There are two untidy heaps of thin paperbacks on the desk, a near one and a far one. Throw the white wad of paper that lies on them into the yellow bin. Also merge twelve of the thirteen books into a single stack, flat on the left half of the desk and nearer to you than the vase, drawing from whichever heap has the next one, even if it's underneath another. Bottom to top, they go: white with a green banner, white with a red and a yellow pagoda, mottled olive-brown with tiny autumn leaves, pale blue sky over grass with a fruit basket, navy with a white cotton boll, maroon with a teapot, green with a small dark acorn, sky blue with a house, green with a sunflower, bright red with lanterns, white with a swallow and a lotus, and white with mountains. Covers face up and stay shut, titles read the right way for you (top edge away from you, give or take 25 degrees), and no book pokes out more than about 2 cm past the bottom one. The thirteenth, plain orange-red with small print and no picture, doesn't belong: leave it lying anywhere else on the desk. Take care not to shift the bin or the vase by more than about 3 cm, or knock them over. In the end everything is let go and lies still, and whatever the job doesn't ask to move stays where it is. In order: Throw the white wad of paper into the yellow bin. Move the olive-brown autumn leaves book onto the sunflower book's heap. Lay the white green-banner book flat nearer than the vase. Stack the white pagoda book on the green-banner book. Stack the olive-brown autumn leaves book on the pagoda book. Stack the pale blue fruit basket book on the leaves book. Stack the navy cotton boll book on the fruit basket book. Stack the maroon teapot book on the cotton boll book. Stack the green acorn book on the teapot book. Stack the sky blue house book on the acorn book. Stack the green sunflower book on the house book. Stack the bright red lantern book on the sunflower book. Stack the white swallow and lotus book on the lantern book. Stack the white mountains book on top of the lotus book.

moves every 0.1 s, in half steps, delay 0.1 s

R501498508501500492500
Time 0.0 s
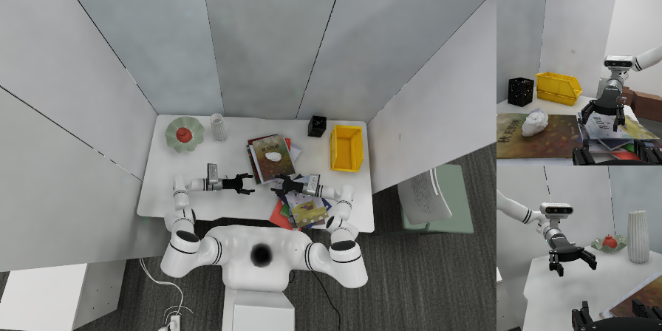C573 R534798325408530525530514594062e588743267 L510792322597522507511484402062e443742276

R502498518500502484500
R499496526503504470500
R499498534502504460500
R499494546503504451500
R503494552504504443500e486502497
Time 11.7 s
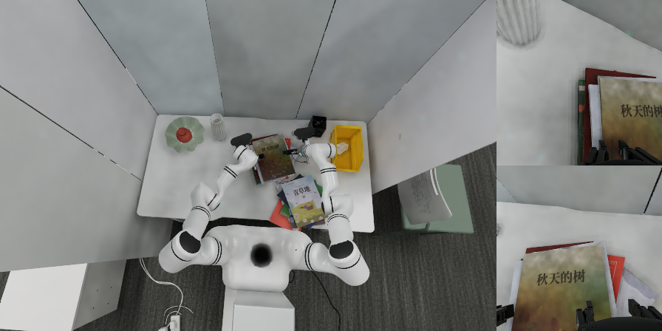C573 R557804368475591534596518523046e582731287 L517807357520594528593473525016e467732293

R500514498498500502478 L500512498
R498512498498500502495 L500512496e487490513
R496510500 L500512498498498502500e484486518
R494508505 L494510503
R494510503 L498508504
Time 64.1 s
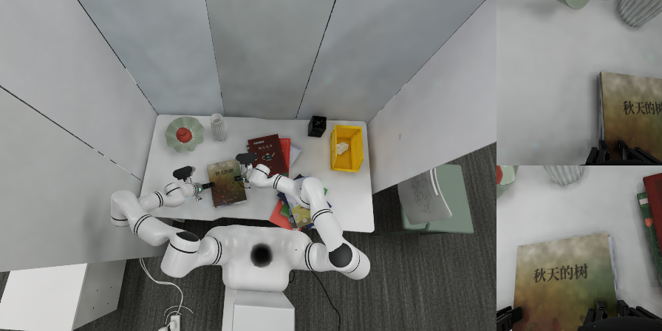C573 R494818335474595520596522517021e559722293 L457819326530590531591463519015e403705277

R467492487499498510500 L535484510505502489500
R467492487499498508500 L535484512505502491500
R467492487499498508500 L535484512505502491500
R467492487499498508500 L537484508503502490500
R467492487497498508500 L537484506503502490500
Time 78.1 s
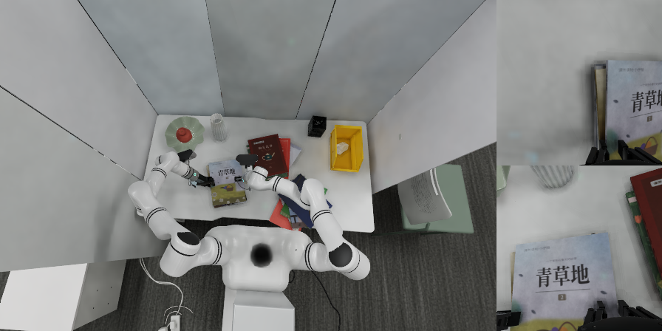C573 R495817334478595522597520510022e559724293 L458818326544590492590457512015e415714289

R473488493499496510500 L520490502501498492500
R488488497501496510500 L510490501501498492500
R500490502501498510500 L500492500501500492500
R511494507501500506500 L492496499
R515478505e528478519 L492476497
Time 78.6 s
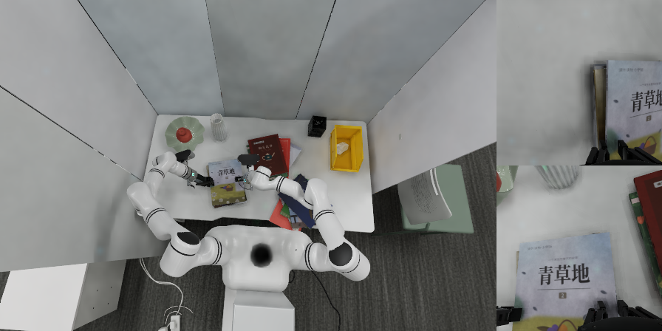C573 R495816334473594521596525512020e564724293 L458816326547588492588454511014e414714288

R514460503e529468525 L492456497
R547452491498510502500 L533452505508508501500
R587460469496520500500 L573462503514516503500
R626486457496528496500 L605478503520524502500
R630498454496532498500 L609494509522526504500
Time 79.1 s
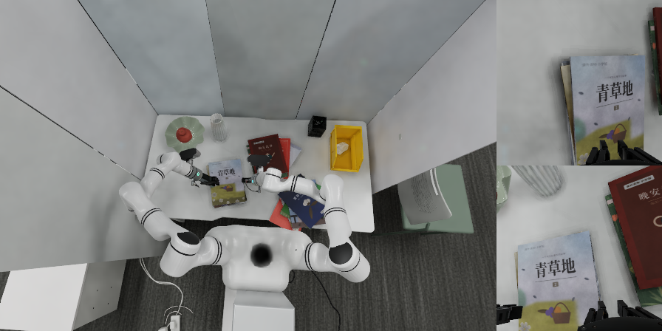C573 R503807329472594521596527504019e576721296 L465808325547588493588453505014e411709287

R633506446494532499500 L622498510522528502500
R633504446494532499500e603528427 L628498509522528500500e550522537
R633506446494534497500e598528414 L629498507522528500500e558526538
R633508442494536499500 L633498502522528500500
R629508441494532499500 L633498502522530500500
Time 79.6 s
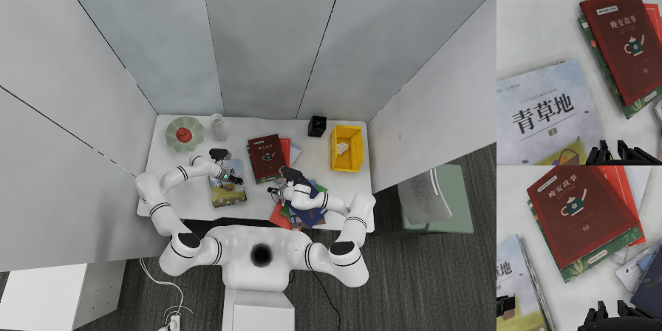C573 R537807314479595523592527473019e605726279 L497808326543590500587458475014e423711296

R633508442492532499500 L633496502522530500500
R631506440492534499500e574484378 L633498502522528500500
R632506438494534499500e563478367 L635498500522528500500
R630512430492534499500 L635498498522528500500e608524513
R630510434492534499500 L634498496522530500500e613524502
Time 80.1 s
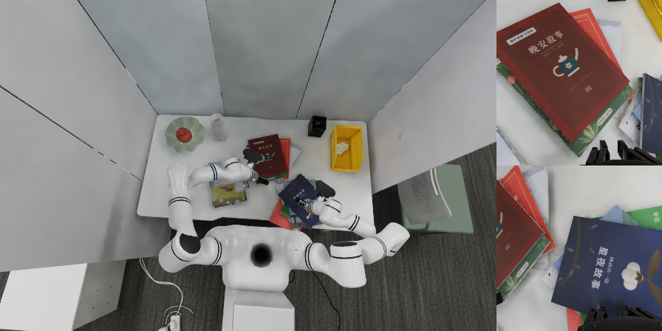C573 R568808299485596523581526447019e624722251 L529808328543590507579467448014e446714305

R618512440492530499500 L622506492518526500500
R609514443492528499500e514452406 L614512490516524500500
R580516460496520498500e501474430 L584514493512518499500
R551520467496516500500 L559516490506512499500
R521510486498506500500 L528512495
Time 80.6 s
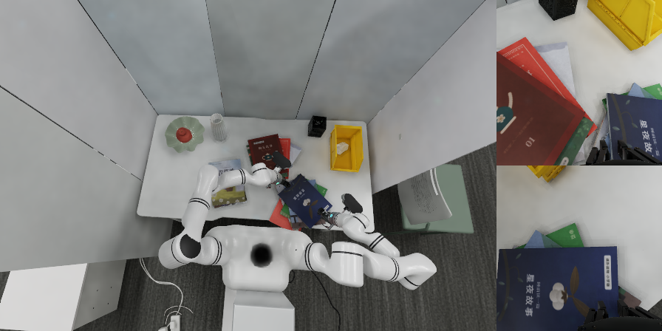C573 R593811287490597521567522429019e630711230 L553810328543589512567477430014e468717304

R510504497 L517500492
L508498497
L504498500
L504498500
L504498500
L504498500
L504498500
L504498500
L504498500
L504498500
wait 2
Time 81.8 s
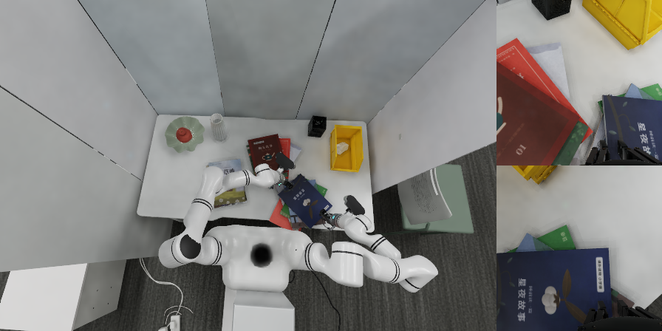C573 R595812286490597520565522428019e630710228 L556811328543589512566477429014e472718303

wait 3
R502504500 L500504500
R502510500 L502508502
R500512502 L500512502
R500512502 L502512498
R500512504502500502500 L502512498502498500500
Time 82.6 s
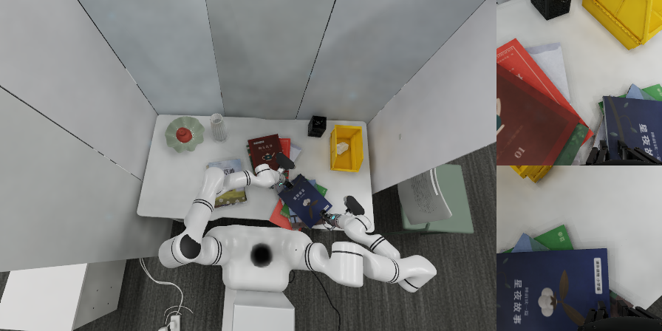C573 R595814285491598520566521428019e630711228 L556813328544589512566477429014e473718302

R500512502 L500514498
R500512500 L498514498e510492501
R502512498 L498514500e512490503
R500510500 L503506506
R500506500 L500506504
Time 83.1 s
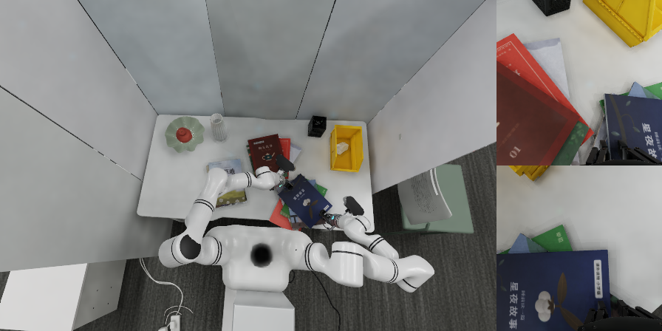C573 R596817286490597521566522428019e629712228 L557816328544589513567478429014e474718302

R498504500 L500506498
R498506500 L498506498
R498506500 L498508500
R498504500 L496508500
R498504502 L498508498
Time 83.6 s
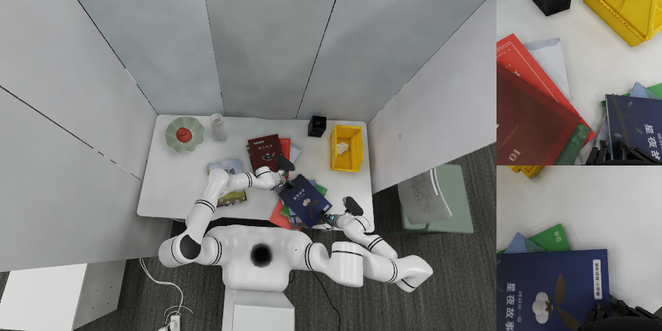C573 R596818286490597521565522428019e629713228 L557817328544589513567478429014e475719301

R500500500 L500500500
L500500500
hold
hold
hold
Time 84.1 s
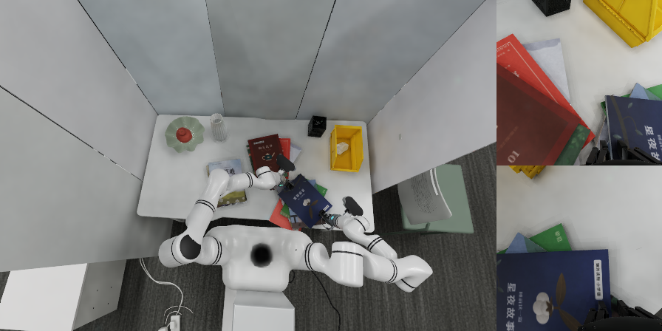C573 R596819286490597521566522428018e628713228 L558817328544589513567478429013e476719301

R500502500
R500504500
R500506498
R500500500
R500500500
R500498500
R500496500
hold
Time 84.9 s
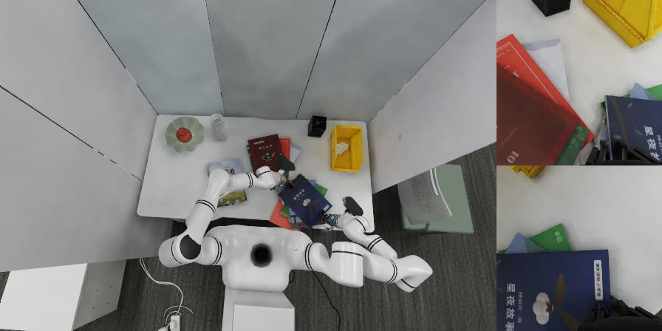C573 R596819286490597521566523428018e628713228 L558817328544589513567478429013e476719301

hold
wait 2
R496500502 L501500494
R491500507 L503500490
R489500511 L507500489
R487498513 L507500491500500498500
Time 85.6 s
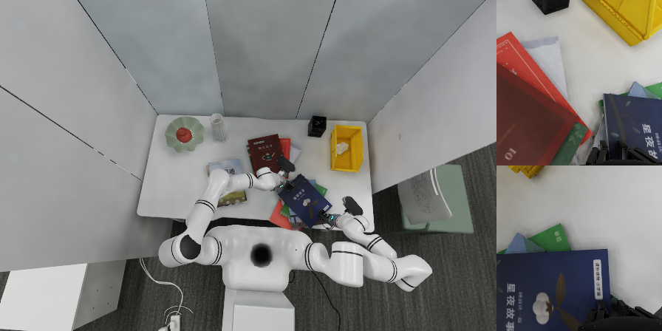C573 R595819286490597521565522427018e628714228 L558817327544589513567478429013e476719301

R485498514504500504500 L511498487498502496500
R484496516507500505500 L515496486497500494500
R482494520507500505500 L518494482495498494500e504490504
R478492524507500505500 L522490478493502495500e507488505
R477488529511496505500 L523486473493500493500
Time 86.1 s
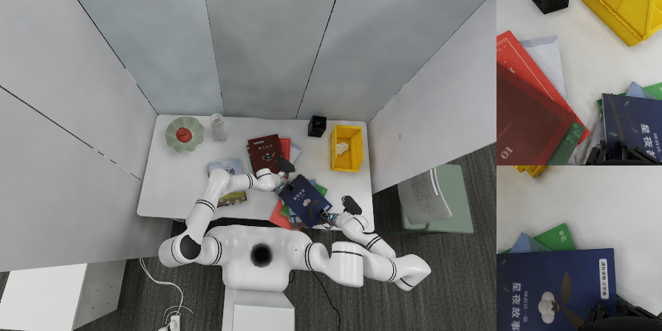C573 R594818287490597521565523427019e628714228 L558817326545589513567477429013e475718302

R475484535513494505500 L525484469493494493500
R478480536520488502500 L519482468495490492500
R478476540528480497500 L515480468495486490500
R478478540532478495500 L513482467497484490500
R476478541532476497500 L511484467497480490500
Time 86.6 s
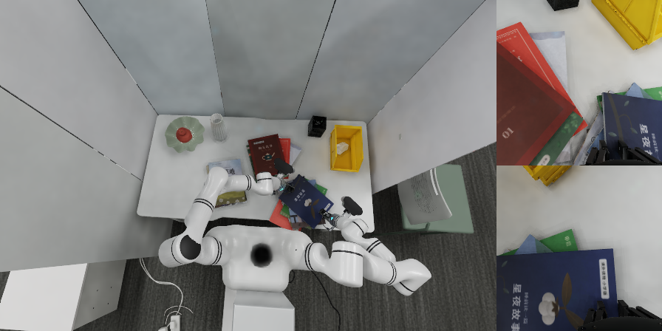C573 R597817289494595529573524436021e627714225 L557815324544588516575474439015e473717303

R474472537524478504500 L513478467497484490500
R474466537517480508500e512474501 L515470466497486492500
R475462535511484509500 L521464470497492492500
R473460531509490509500 L525462473497498490500
R469468529509492509500 L526474479495500490500
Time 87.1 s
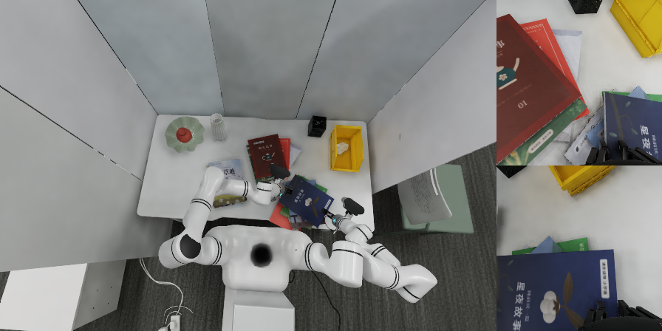C573 R599814292492593537582527450021e628710221 L555811321542588523583473451015e470718303

R467478528509494509500 L526484481495502492500
R466484526509496509500 L526488479497502492500
R466484526509498509500 L528486479497504492500
R468486523509498507500 L528488475495506492500e506494501
R468486523509498507500 L528488475495504492500
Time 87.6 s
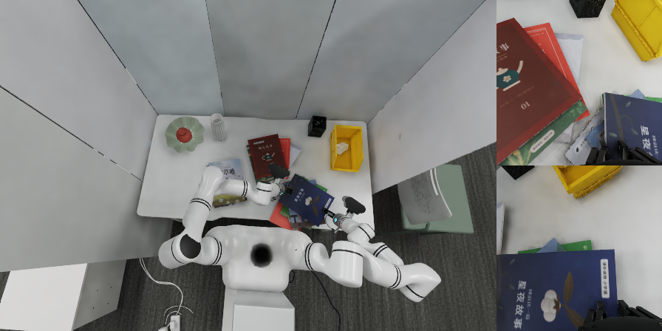C573 R598812292491592537583528452021e629707222 L554810321542587524584473452015e469718304

R468484521507498509500 L530486479495504490500
R468484521507498509500 L530486477497504492500
R468484523507496509500 L528488479497504492500
R466486524509496507500 L528488477497504492500
R468486523509496507500e496508496 L528488477495504492500
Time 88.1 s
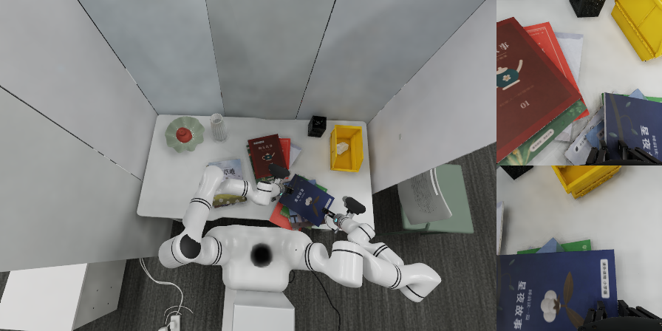C573 R599812292491592537583528451021e629707222 L554810321542587524584473452015e470717304

R468486521507498509500 L528488475495504492500
R466486522507498509500 L528488477495504492500
R468486523509498507500 L530488477495504490500
R470486523509498507500 L530488477495504490500
R468486521507498509500 L530488477495504490500
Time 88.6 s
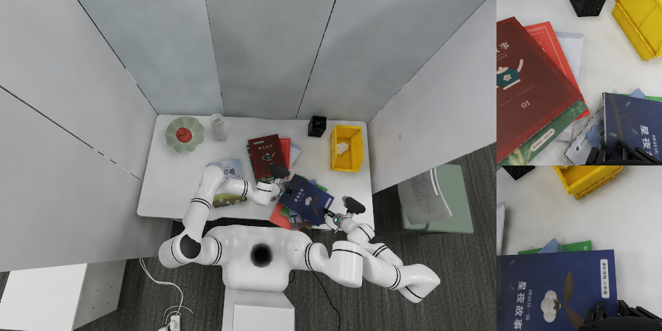C573 R599812293491592538583528452021e629708222 L554810321542588524584473452015e470717304

R468484521507498509500 L530486477497504492500
R468484523507498507500 L528486477497504492500
R459480530509494507500 L518484478497502492500
R451478535509490507500 L506480481495498492500
R434474545509486509500 L487478487495494492500
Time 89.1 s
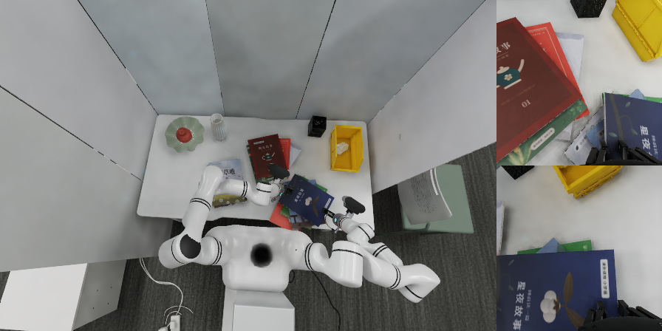C573 R598812293491592537583527452021e629708223 L553809321542587525584473453015e468717304

R423472552507484509500 L475478491497492490500
R406472560507478509500 L455480495499486492500
R394474565509474509500 L443482498497482492500
R377476573509470509500e481558572 L430486501497480492500
R365478578507468509500e471564587 L418488504499476492500e406534467
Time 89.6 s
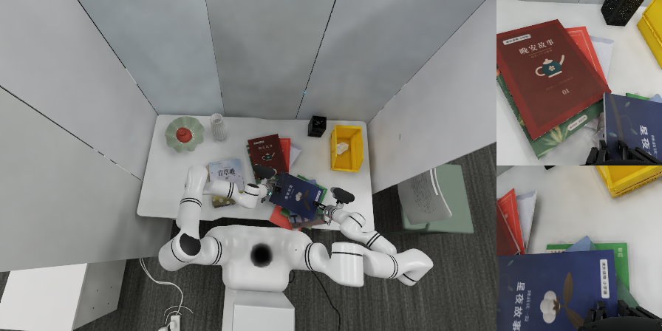C573 R586809302486592536590526466021e629714235 L537807323539587531590471467015e454719304

R357482577507468511500 L412492503499474492500e403542452
R357482575507466511500 L413492499499472490500
R352482569505464512500 L415492497499472490500
R352480563505464510500 L417490494499472490500
R347480556503462510500e429532596 L419492490501470490500e426524427
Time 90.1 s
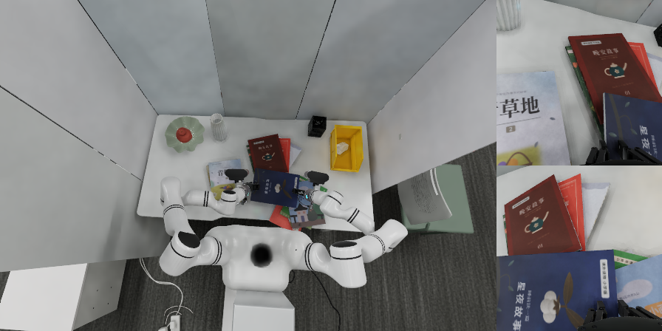C573 R561809319478592532596526491021e620724259 L509807325530586541595470492015e432725293

R346482550503460510500e421526589 L420492488501470490500e433526414
R343484540501462512500 L422494484501468490500
R343484534501462512500 L424492484501468492500
R340484530501462512500 L428494483503470492500
R340484526501462510500 L428494483499472490500e495556310
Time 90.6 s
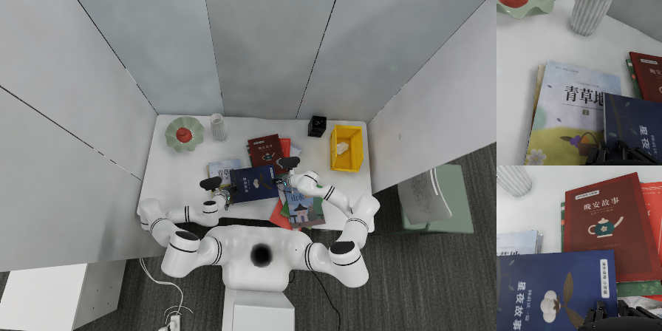C573 R537809330471592525595525518021e605727279 L485808323519585548593469518015e417729276

R384482510501476510500e431504535 L469494487505482489500e554580285
R394484503499478510500e434504523 L482502478503476486500
R394496505499474506500 L484498480504468483500e673544325
R384494504499474508500 L475498489505472487500e649518384
R392496501499476510500 L481500494505470485500e575498446
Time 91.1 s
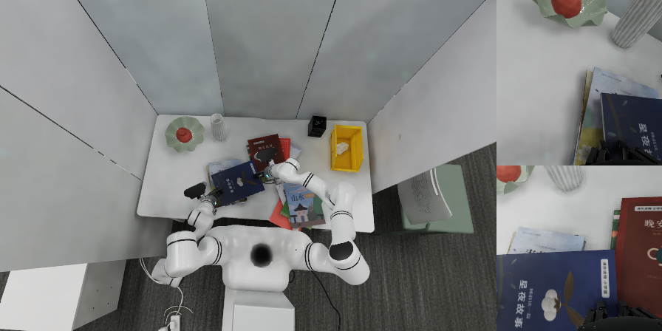C573 R514809338466592517587524542021e584725291 L465810317508585552588469537015e437743227

R413504495497484510500 L493502509507486491500
R426508487497490510500 L503508512505492491500e509498491
R444512482497494508500 L516510514505498493500
R454512481497496508500 L524510516507500493500
R460504480495498511500 L528498517507502493500
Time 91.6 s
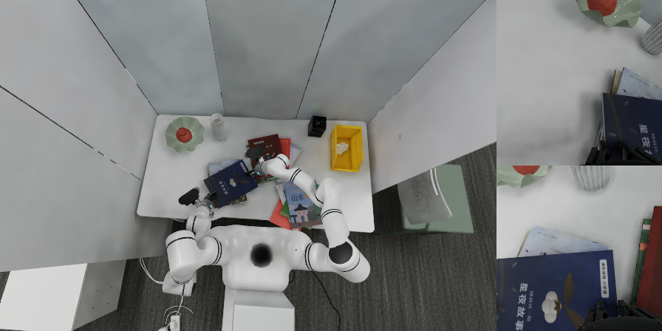C573 R505814341465592515583523550021e573724294 L458815315503585552582468548015e447742219

R462494480495498511500e494496503 L528488519507502493500
R462490480497498508500e496494504 L526484521507502493500
R462486482497498508500 L526484521507502493500
R460486484497498510500 L526482521507502493500
R462488484497498510500 L528482521507502493500
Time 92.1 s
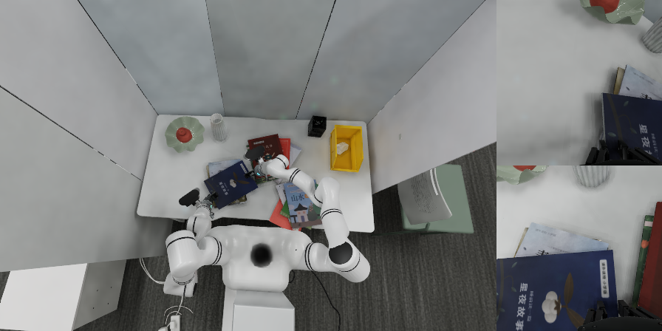C573 R505815340465593514583524550021e572724294 L458817314503586552582468548015e448742219

R462488484497498510500 L528482521507502493500
R462488482497498510500 L528482521507502493500
R462488482497498510500 L526484521507502493500
R462488482497498510500 L526484521507504493500
R462488482497498508500 L526482521507504493500
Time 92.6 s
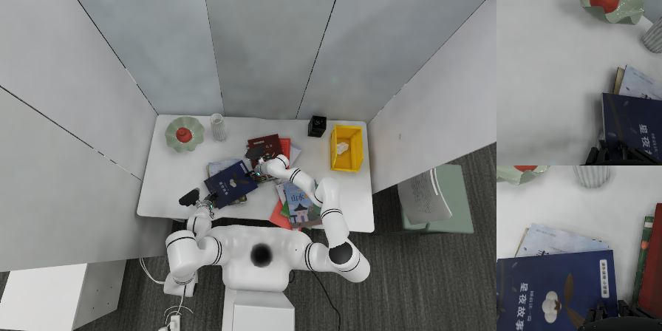C573 R504815340465592515583524551021e572724294 L458817314503586552582468548015e448742219

R462490482495498509500 L528482521507502493500
R464490482497498508500 L530482521507502493500
R476490484497500508494 L520486514507502493509
R487490491497498508494 L509490507507502493509
R500492500497498508495 L502492502505502493505
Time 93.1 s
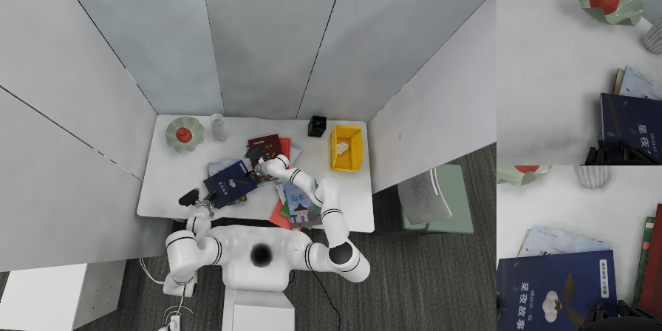C573 R504814340464592515583524551021e572723294 L458816315503585552582468548019e448742219

R511496505497500506500 L494498497504502496500
R513484507 L490480497
R513472507 L485464495
R503470490494520501500 L497460512500520504500
R493472473488540501500 L507464525499542506500
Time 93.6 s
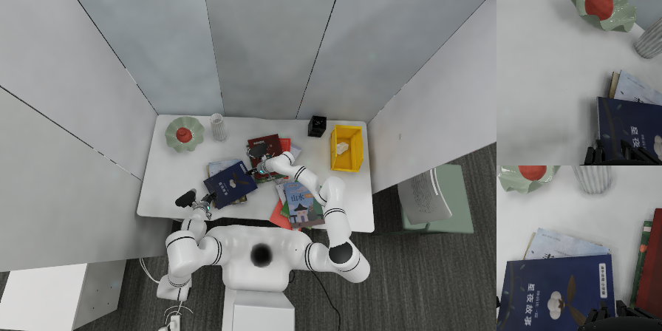C573 R505809340460591513583530548016e576723295 L458811314508584554582464544024e441739218

R486486459486546499500e512500499 L514474543501558510500
R486498459486552499500e500506496 L515488549501562512500
R484502457486552501500 L515496549499562512500
R477504452484552502500 L516492555499562510500
R479508448482554502500 L518492554501562510500
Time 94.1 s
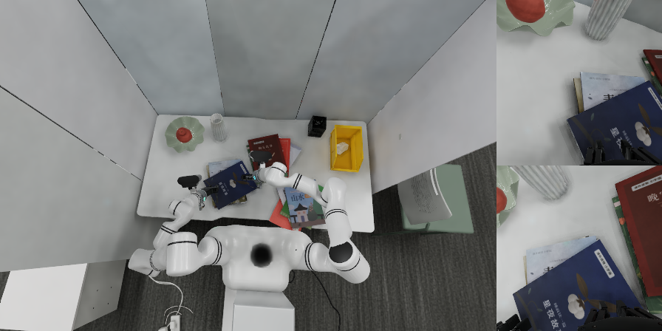C573 R501807331466592518594535499016e577724293 L462809323527586543596471497024e418735239

R473504449484552502500 L518490556501562510500e466464616
R475506448484552502500 L519492552499562508500e488468616
R473506449482554504500 L522490554499560508500
R472506447482554504500e463506492 L522490554499560508500
R472506447482554502500e459500496 L525490552499562508500
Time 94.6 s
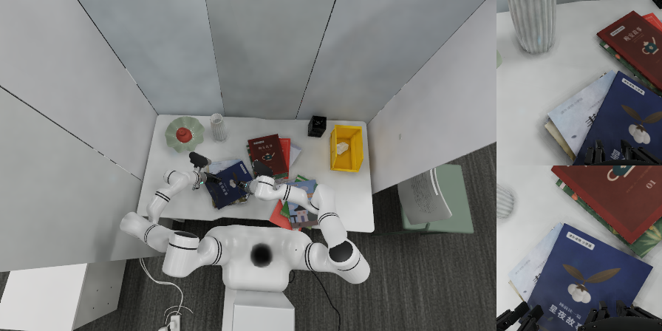C573 R497808320473594519581533451016e570730289 L466809334538589525584478450024e411727266

R473506454486546501500 L525496548501556508500
R478512458486542501500 L527504544501550506500
R483518468490530501500 L523512530498536504500
R488518479494518501500e483482514 L522514522498522502500
R491508491498508500500 L513510509498510500500
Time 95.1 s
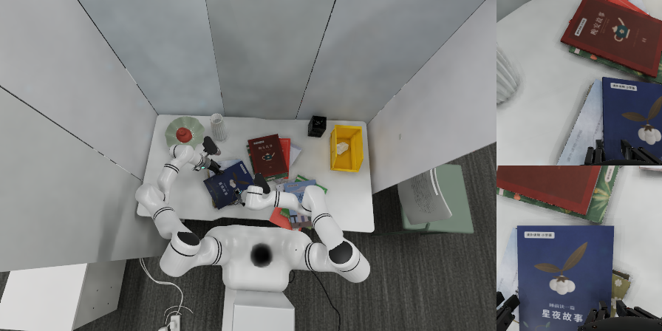C573 R491811308479596516550524417016e561730288 L470811344538592505551483416024e423721290

L509500505
L504496504
L504496504
L504498502
L502498502
L502498504
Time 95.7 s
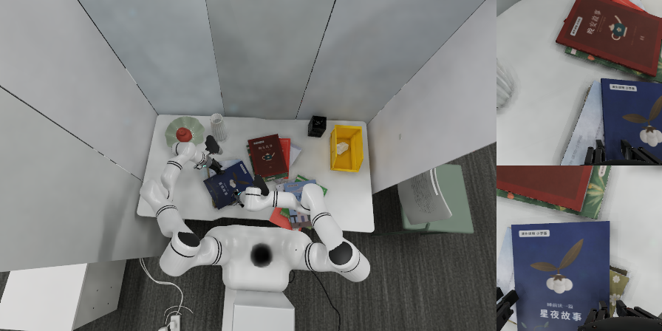C573 R491812308479597516549524416016e560728289 L471812345538592503549482415024e426721293

hold
L502498502
L502496502
L502498504
hold
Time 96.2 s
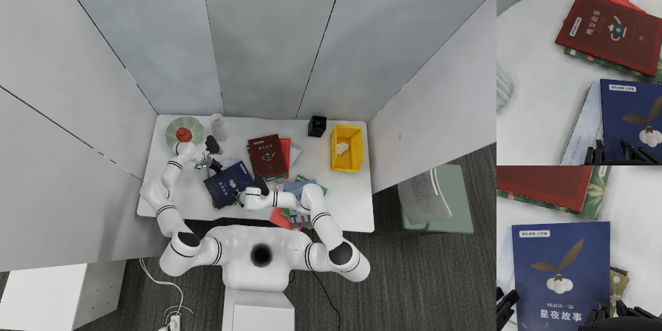C573 R491812308479597516549524416016e560728289 L472812345538592503549482415024e426721293

L500498504
L502496504
L502496504
L502496504
L502496504
L502496504
L502498502
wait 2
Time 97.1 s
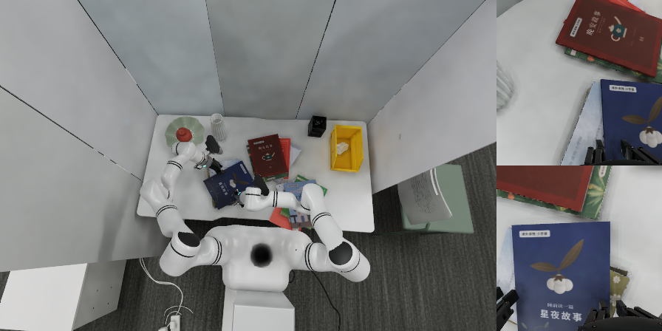C573 R491812308479597516549524416016e560728289 L472811345538592503549482415024e426721293

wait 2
R500506500 L498504500
R500512500 L498508500502500502500
R502514498500500502500 L500512500
R502514498e506484516 L502512498
R500512498e504476522 L500512498
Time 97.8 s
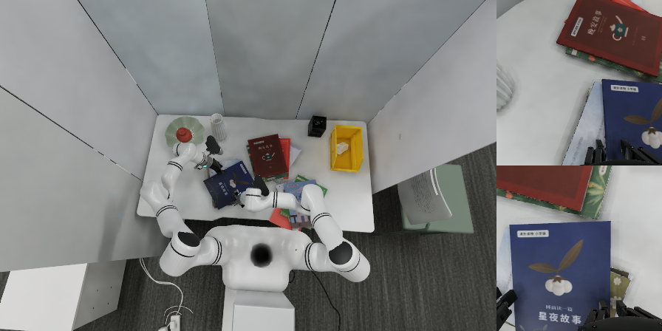C573 R491814307479596516548525416016e560729288 L472813345538592504549483415024e426721293

R501508508502500502500 L500512500502502502500
R502510504 L502514500
R502512502 L502514498
R502510502502502502500e499482514 L500510498
R500508498e498476518 L500508498
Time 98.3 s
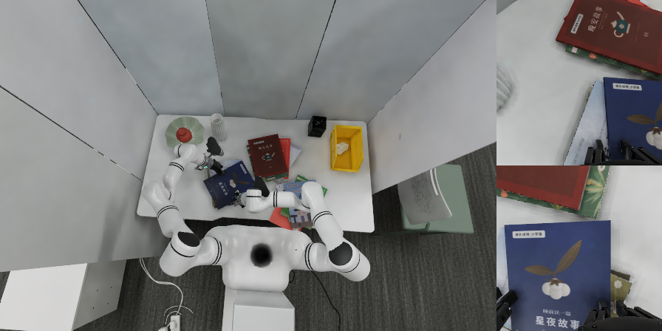C573 R491816308478596517548526416016e561727290 L472815345537593505549485414024e427722293

R498500504 L500508498
R500502504 L500508498
R502506502 L500508500
R502506500e493484509 L500508500
R500500500 L500500500
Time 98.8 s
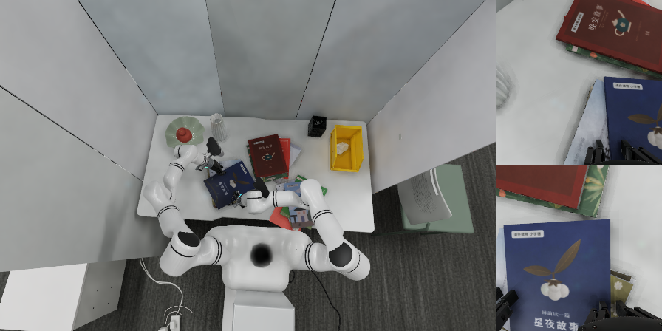C573 R490818308477596518547527416015e560724293 L472816345538593505549484414024e428723293

R500500500
hold
hold
hold
Re504508496
R498500504 L501502494
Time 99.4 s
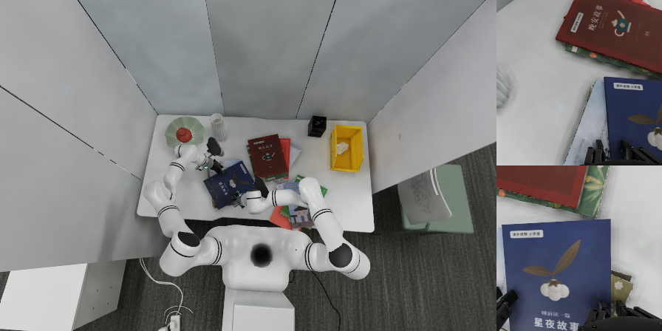C573 R490818308477596518548527416015e559722294 L472816345538593505549485414024e428723293

R497500506 L503500488
R497500508502500500500e491480511 L505502485
R495500509e489476513 L505502487498500498500
R491496515502500504500 L506500483
R492494517504502504500 L510500479494500497500
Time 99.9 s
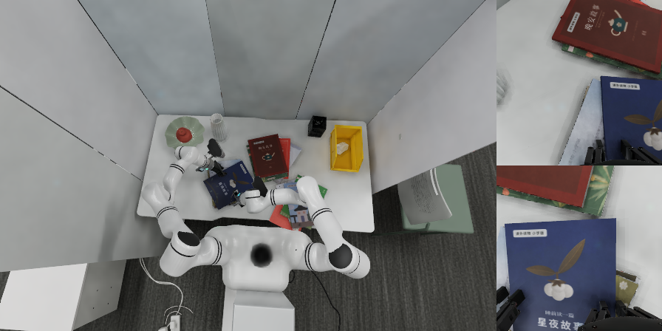C573 R489818309477596518548528416015e558720295 L473816343538593505549485414024e426723291

R488492521506500503500 L508498477492500497500
R485490526508498503500 L511496471491500495500
R479486528510494503500 L506492463491496495500
R475480531514490501500 L502492458489492493500
R476476537521476492500e462468506 L490492461489480493500
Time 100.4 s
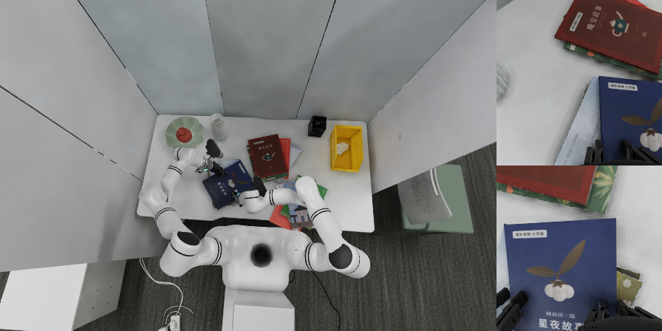C573 R488818310477595520549529418018e556719295 L472815342538592506552484416026e423723289

R480474542526464483500e450460503 L482492462489466491500
R481474552532456483500 L480496464489458491500
R486476556535452484507 L484498463489456491500
R488472558527456493500 L499492468491462491500
R487466554518460502500 L509486471493466491500
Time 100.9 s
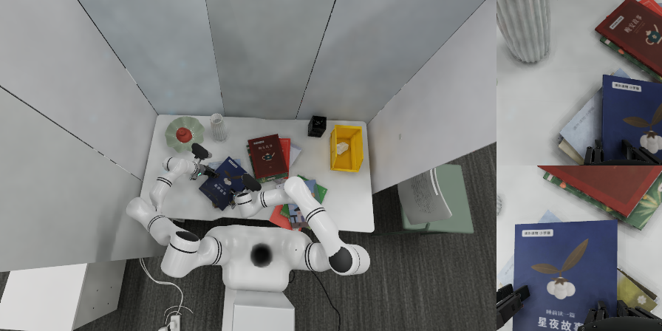C573 R489816315485594530577530444019e548713295 L463813340537591517578479440027e415724278

R485466546511472509500 L518484476495478492500
R480468536507482511500e534494515 L524484477495488492500
R474474525505488510500e521502506 L528490479495496492500
R474480519505494510500 L532494481495502492500
R473484515505498510500 L534496480495504492500
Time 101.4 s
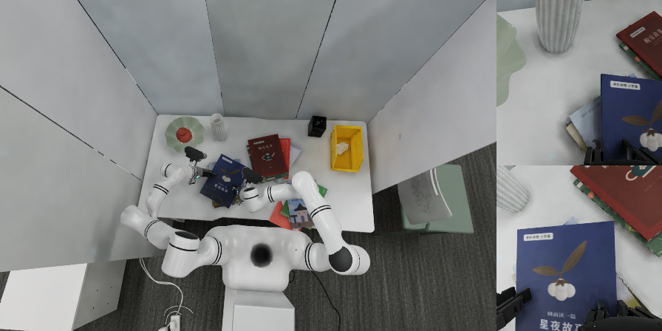C573 R491812320480593531586532460019e554710298 L460810340534591523587479455027e411724272

R471484515505498508500 L534496480495504492500
R471484515505496508500 L534496480493504493500
R471484513505496508500 L534498480493504491500
R471484513505496508500 L534498478495504490500e508510497
R471484513505496508500 L534496478495502490500
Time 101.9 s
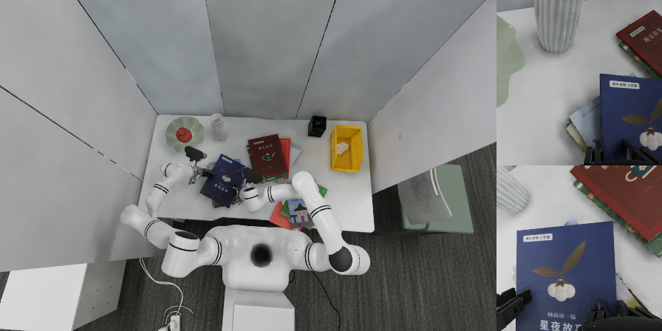C573 R491812320480593531586532460019e554711298 L460810340534591523586479454027e411724272

R473484511503496510500 L536498478493502493500
R473484511503496510500 L536498478493504493500
R473486513505496508500 L536498480495504492500
R471486511505496508500 L534498480495504492500
R471486511505496508500 L534498480495504492500
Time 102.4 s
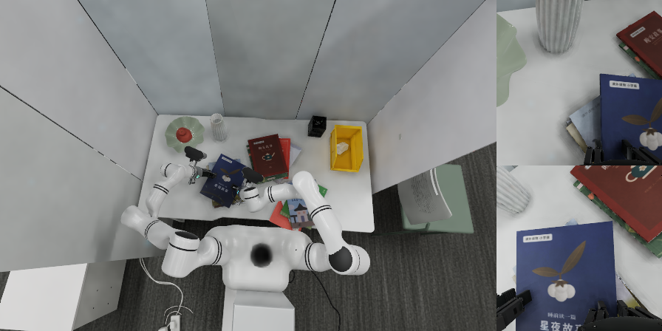C573 R491812321480593531586532460019e554711299 L460810340534591523587479455027e412725272

R471484511505496508500 L536498480495504492500
R473484513505494508500 L534498478495500492500
R475486515505490508500 L534498476495496490500
R476486517503484510500 L534500474495492490500
R476486517501482510500 L534498474495488492500
